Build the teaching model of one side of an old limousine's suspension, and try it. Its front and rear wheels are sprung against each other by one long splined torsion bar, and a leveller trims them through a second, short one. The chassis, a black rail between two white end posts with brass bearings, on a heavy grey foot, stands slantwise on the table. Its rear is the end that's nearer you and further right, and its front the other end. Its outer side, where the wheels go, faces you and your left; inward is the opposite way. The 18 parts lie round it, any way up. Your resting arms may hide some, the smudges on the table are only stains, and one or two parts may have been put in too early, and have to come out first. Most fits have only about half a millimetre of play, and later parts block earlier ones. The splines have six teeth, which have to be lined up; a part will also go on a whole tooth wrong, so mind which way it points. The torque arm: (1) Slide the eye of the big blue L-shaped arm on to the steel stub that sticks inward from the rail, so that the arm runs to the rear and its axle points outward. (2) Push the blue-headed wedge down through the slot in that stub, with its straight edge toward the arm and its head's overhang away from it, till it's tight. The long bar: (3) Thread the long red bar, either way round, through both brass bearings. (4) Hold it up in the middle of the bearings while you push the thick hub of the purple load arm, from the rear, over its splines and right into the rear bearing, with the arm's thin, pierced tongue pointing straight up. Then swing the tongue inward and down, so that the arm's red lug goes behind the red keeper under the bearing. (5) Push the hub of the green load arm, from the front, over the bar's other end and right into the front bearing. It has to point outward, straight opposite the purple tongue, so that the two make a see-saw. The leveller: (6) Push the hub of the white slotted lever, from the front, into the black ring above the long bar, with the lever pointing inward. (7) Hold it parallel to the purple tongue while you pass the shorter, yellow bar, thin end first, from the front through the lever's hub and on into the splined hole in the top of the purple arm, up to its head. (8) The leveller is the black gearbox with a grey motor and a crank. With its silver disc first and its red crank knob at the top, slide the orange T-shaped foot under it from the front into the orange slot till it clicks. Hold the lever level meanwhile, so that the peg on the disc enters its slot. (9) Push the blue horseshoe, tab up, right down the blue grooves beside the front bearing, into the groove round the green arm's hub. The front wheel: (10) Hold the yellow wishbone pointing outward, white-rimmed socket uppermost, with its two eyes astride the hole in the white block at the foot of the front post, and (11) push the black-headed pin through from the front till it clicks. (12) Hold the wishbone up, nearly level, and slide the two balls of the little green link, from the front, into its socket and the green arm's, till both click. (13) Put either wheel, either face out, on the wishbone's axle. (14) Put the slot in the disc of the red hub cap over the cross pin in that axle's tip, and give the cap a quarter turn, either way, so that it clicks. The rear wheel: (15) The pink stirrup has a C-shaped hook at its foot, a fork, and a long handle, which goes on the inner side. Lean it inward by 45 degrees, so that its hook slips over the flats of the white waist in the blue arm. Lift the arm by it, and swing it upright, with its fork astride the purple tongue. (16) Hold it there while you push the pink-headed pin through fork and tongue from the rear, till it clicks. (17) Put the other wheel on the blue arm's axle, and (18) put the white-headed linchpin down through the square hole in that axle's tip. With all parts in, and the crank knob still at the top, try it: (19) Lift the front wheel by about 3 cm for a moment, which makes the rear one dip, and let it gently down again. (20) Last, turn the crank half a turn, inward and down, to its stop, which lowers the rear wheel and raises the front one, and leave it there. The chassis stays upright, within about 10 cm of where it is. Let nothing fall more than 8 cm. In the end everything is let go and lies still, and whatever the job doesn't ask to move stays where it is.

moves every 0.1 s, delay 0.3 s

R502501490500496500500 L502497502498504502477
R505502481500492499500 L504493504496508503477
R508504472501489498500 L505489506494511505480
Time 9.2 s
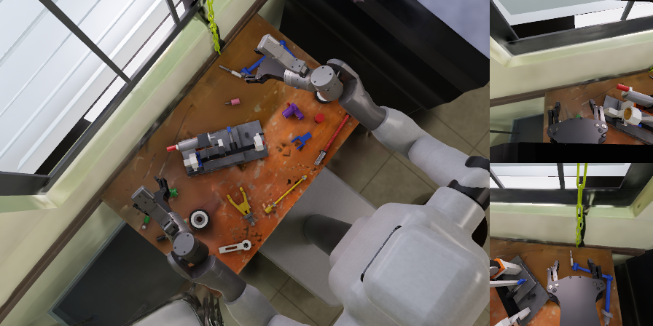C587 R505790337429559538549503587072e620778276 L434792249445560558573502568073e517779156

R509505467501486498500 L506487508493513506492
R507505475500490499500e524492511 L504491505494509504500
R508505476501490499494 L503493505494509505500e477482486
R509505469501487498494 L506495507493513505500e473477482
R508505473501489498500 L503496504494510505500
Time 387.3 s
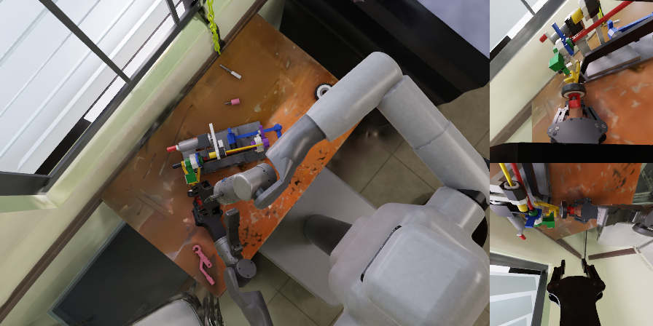C587 R470769239446582481538504408042e568704300 L468823239448534578577557527028e526768119

L502503501498499506490
hold
hold
hold
hold
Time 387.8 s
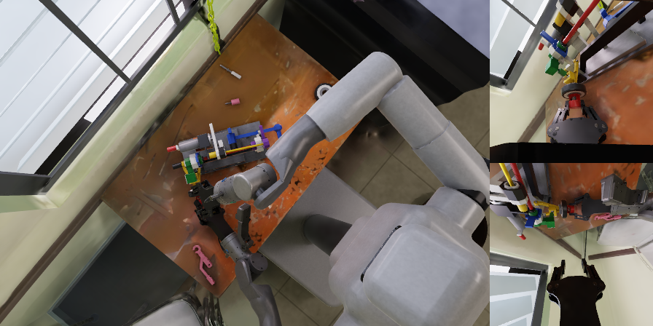C587 R470769239446582481538504408042e568704300 L468823239440527575565571527028e528770120

R503500503496503499500 L509497489500500500516
R505500505492505497500 L518493478500500500516
R507500510489507496500 L516498473495497494512
R508499511486509495500 L508499476493494488500
R509499513484510494500 L501496483493493487500
R509499512484509494500 L498499485491492486500
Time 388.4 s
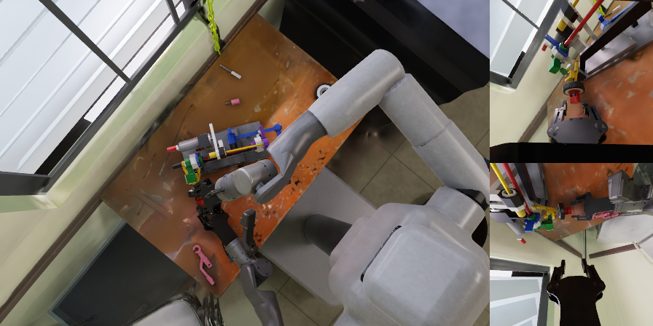C587 R472769241447582476533494406042e571706303 L473822233439531573567570526041e529767116

R509499513484509494493 L496499487492491486500
R509499514484510494493 L495498488493492486500
R508499514485510494492 L495498489492492485500
R509499514485510494495 L493496489492491486500
R509499514484510494494 L493495491493491487500
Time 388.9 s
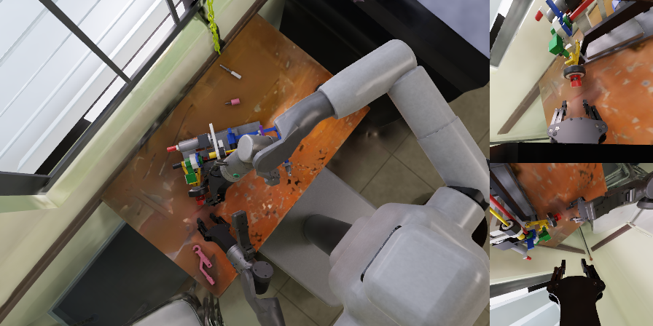C587 R477768246451578461514463408037e579710309 L472822224441558557580554528041e529765114

R509500514484510494500 L494496491493491486500
R508499513485510494494 L493496490493491486500
R508499514485510494495 L492496490493491487500
R509500514485510494494 L492497490493491486500
R509500515484510493495 L490498483489491485500e429458506
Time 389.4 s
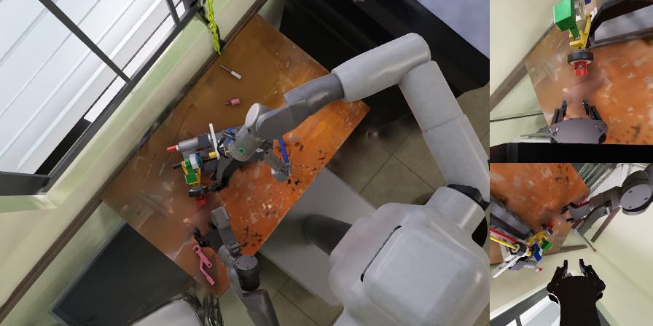C587 R482767252452570448494438422028e588715314 L470822217453580536587536534041e524767120

R509500514484509493500 L488499478486489483500e430453511
R509500514485509494500 L486498475485488482500e437453515
R510500514485510494500 L485497473484487481500e444455518
R509500513485510494500 L483495472484486480500e452457519
R510500512484509494500e519513503 L483495474485486481500e459460520
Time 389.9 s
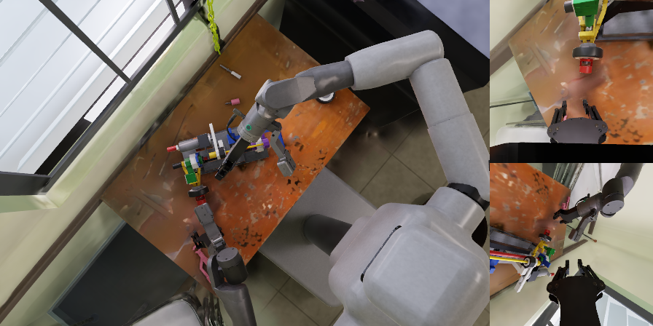C587 R486766258449559437474420446022e597719317 L471823215469592523589519542041e506758125

R510500512484509494500e520513502 L482494477487487483500e465462521
R511501514484510493500 L482495482489489486500e471464520
R511500514485510493500 L485497485490491487500
R511500515485509494500 L489498487491492489500
R512500514484509494500 L490497489493493491500
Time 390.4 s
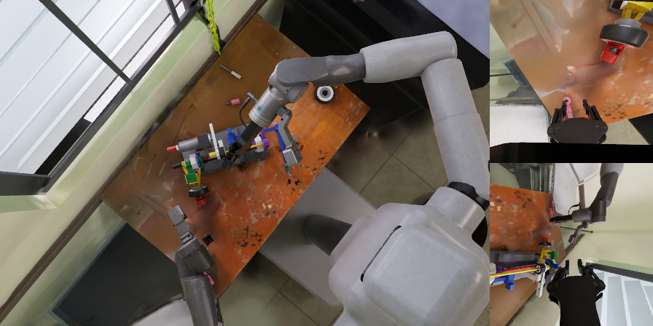C587 R491765264443545431458412477022e607723319 L467822205500600499582501557041e488742134

R513501515484509494500 L494499494496496495500
R513501516485508493500 L493498496
R514501516484508493500 Le496488504
R514501517484508494500 Le496486504
R515502517484508494500 L499499499
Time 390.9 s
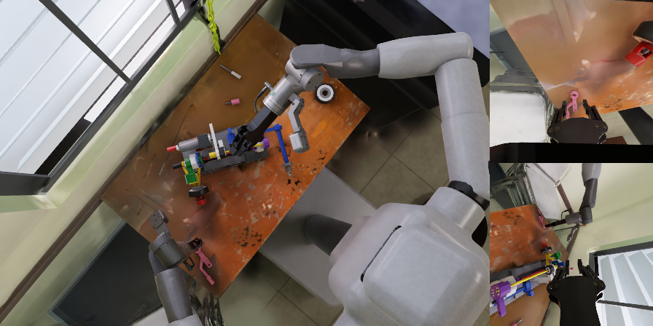C587 R496763271436531430447416511022e617725320 L464821201514598489576496564041e480728142

R515501517484508494500 L500500500
R515501517484508493500
R515501517484508493500 Le497488504
R515501517484508494500 Le496485505
R515502516485508494500 L498499498
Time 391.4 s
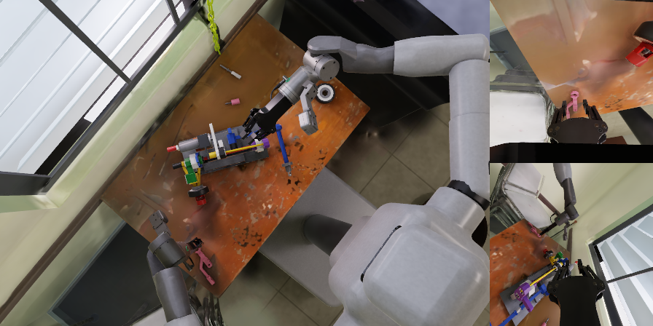C587 R503762280428517432443430543022e626726319 L464821201514598489576496565041e479725143

R510503509491504496500
R509502508493503496500
R508500509491505496500 Le498489505
R509501509492505497500 Le497486506
R507502506493503498500
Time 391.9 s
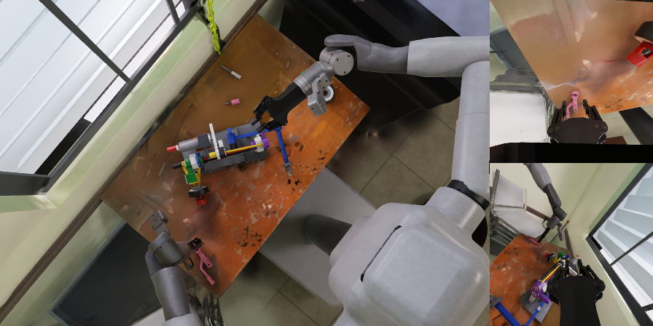C587 R508761287422508438444447564022e633726318 L464821201514598489576496565041e478721145

R506501506494502498500
R506501506495502497500
R506501507495503497500 Le498491505
R506501505495503498500e509503497 Le498488506
R505502503496502498500e507504497
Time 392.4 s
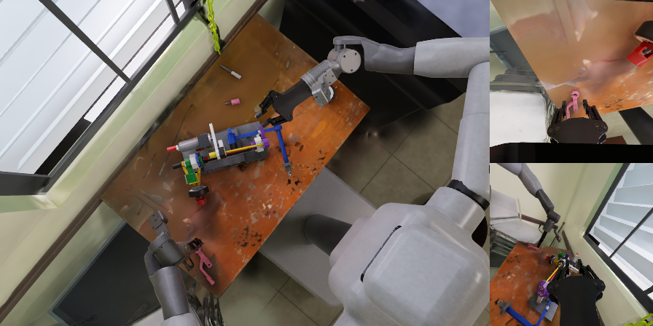C587 R511761291418504442446458573022e637725317 L464822201514598489576496565041e478718146

R503501502
hold
hold
hold
L502508499500501500491
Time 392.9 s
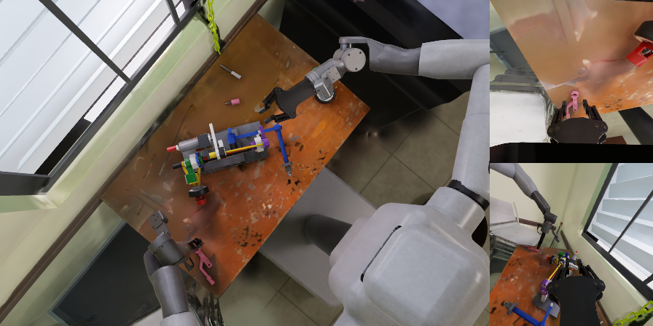C587 R513761292417503445448463577022e639726317 L464822201514598489576496565041e477716148

L503514498500501500491
L505513497500500499494
L503510498
L502509499e499497507
L502509498e498496508
L500507497
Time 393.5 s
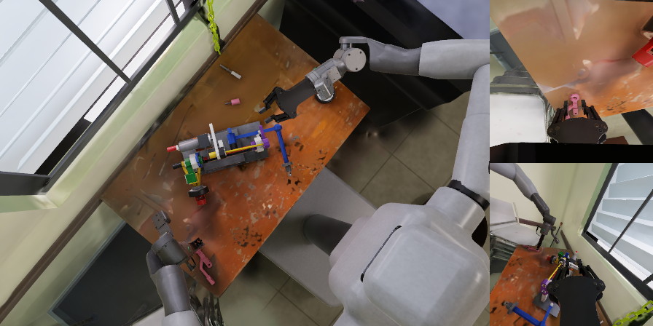C587 R513761292417503445448464577022e640726317 L465826201514598489577496564034e477717148

L500505498
L501506498
L501508498
L502507498e499499506
L501504498e499497505
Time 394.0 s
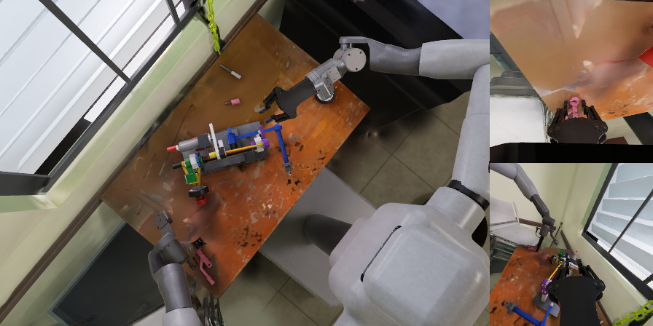C587 R513761292417503445448464577022e640726317 L466829200514598490577496564034e477716150

L500502498
L500502498499501500467
L501502498499500500467
L501501499500500499478
L500501499500500500478
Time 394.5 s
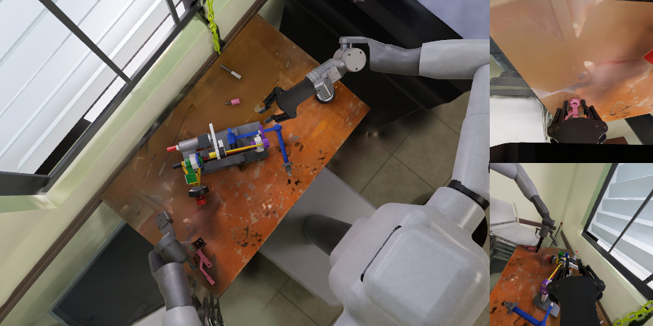C587 R513761292417503445448464577022e640726317 L466831200514598489577496563023e477716151

L500501499500500500478
L500501499
L500501498
L500501498
L500501498
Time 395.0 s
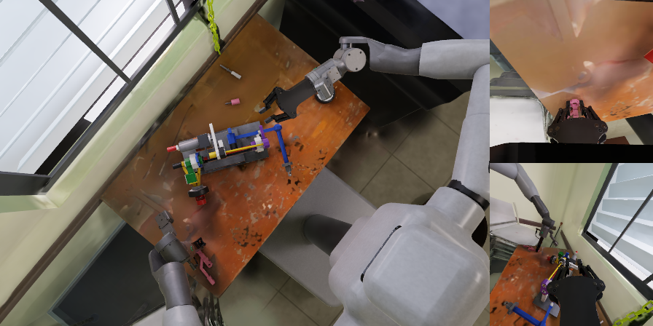C587 R513761292417503445448464577022e640726316 L466831200514598489578496563023e477716151

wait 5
R500500500496502500500 L501488500
R500501501492503500500 L501475500
R501502500489504499500 L500472511507496498490
R501503500488505499500 L501476519514493496490
R502503499489504499500 L503480521516491495490
R502503500489504499500 L503482522516491495490
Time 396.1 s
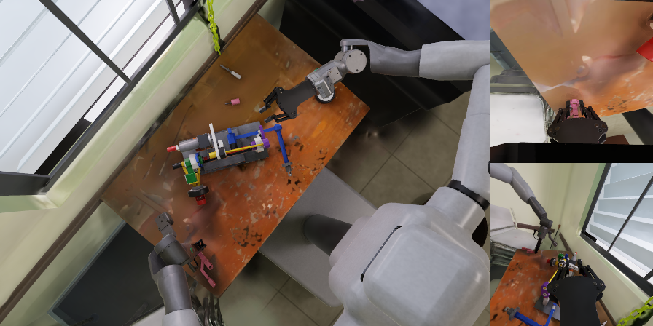C587 R513760293414497448451472583022e640726316 L467824201516598493576492565023e477714147

R501502501488505499500 L504483522516492495490
R502503500488505499500 L504484522516491495490
R502503500488504499500 L505485521516491494490
R502503500488504499500 L505484521516491495490
R501503499488504499500 L505484520515490495490
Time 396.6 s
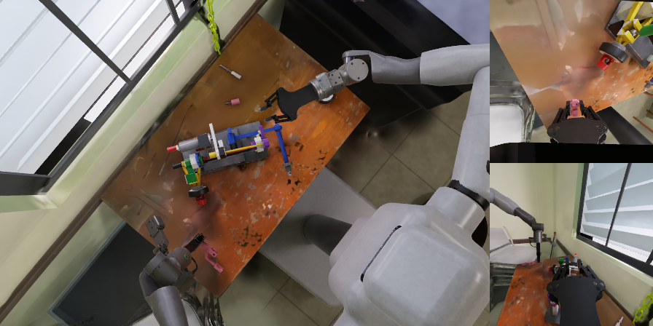C587 R513761294410488458459491591022e641728315 L470816211525594524563465570023e481713136

R501503498488505499500 L506484520515490494490
R501502499488505499500 L505484520515491495490
R502502499488504499500 L505484520515491495490
R501502500489504499500 L505484521516490495490
R501503499488504499500 L505485520516490495490
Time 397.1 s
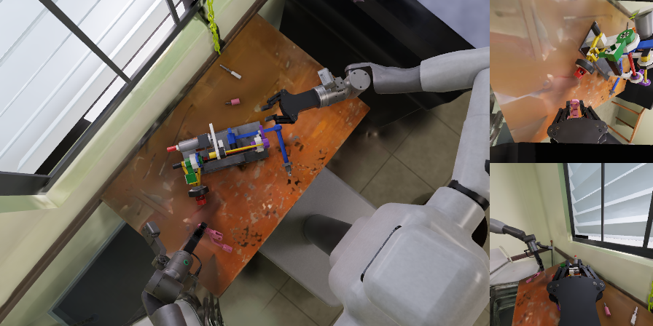C587 R514761294407481470467513593022e642730314 L472809221527580554546441566023e485715127

R501502499488505499500 L507485519515491495490
R501502498488505499500 L506484520515491495490
R501502499488504499500 L506484520515490495490
R501502499488504499500 L506485520514490495490
R501502499488504499500 L507484520514490495490
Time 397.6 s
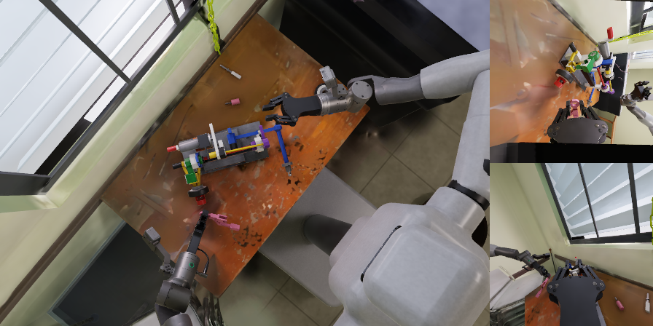C587 R514762295404478483476533591022e643732314 L475801232521559578528420552023e488717122

R501502498488504499500 L507484520515490495490
R501501499488505499500 L508484520514489495490e503512498
R501501499488505500500 L508485521513489496490e503517499
R501501499488504500500 L509483522514488496490
R501502500488504499500 L509484522514488496490
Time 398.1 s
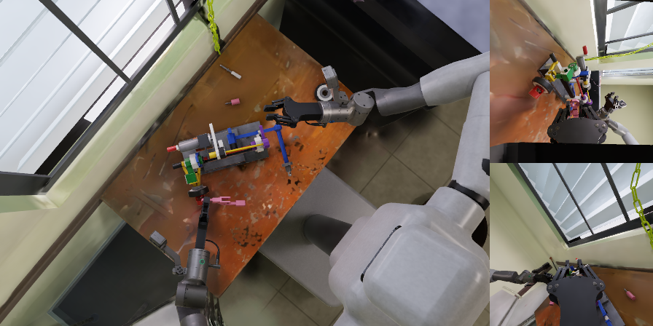C587 R515762296403477496484553583022e644733313 L477793242507534594512407533023e489721120

R501501500489505499500 L510484522513488495490
R500500499489505500500e503509495 L509485521513487495490
R500500499488504500500e503509495 L509484521513487495490
R501502500487505499500 L509484522513487495490
R501502500488505499500 L508482522514487496490
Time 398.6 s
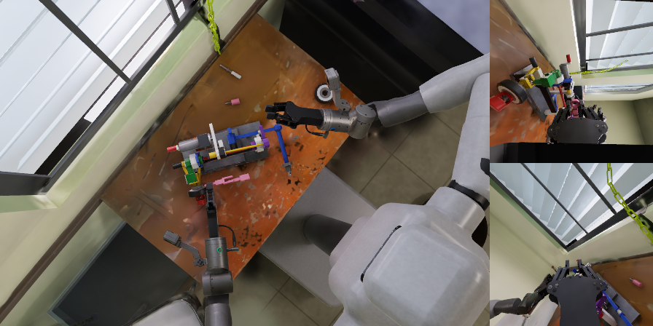C587 R515763297403478510491570571022e644736312 L480785253485511598502401511023e493735121

R501501499488504500500 L508482522513487496490
R501501500488504500500 L507483523513487496490
R500500499488505499500 L508481523514487496490e528549524
R500500499489505499500 L507483522512487496490e535551527
R500500498489504500500 L504485520512485495490
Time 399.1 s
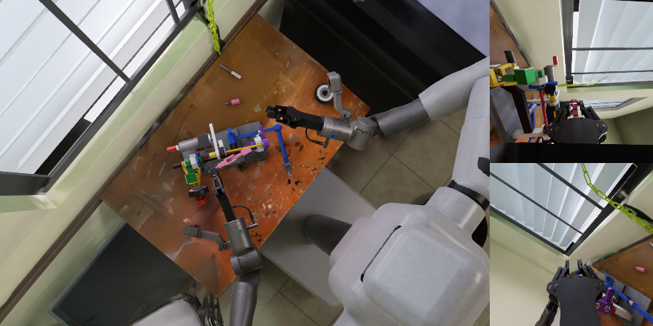C587 R516764298404483522498584554022e645739310 L483776264461490591496401488023e500755129

R493501497492503500500 L504484522510484496490
R487501496496501500500e494516494 L506484522508486497490
R490500497e496514494 L505488516506491498490e535525527
R490503498 L503490513505493498490e537521523
R487503497 L499495509504491496490
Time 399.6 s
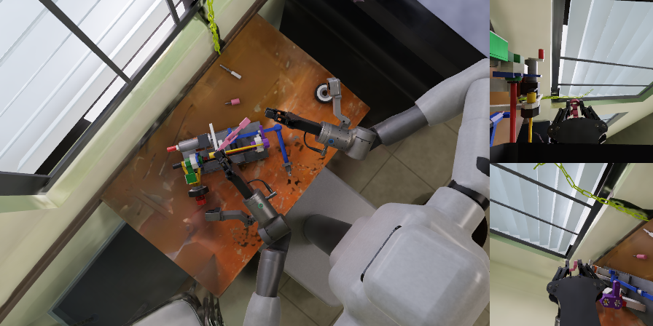C587 R513764297405489530502592540022e643743309 L486768275437477575497405468023e514775145

R487501496 L501493510504492498490
R493501498 L501495507502496499490
R494500498 L500497503e511504505
R493501498e496509495 L499497502e511503501
R492501497e496511494
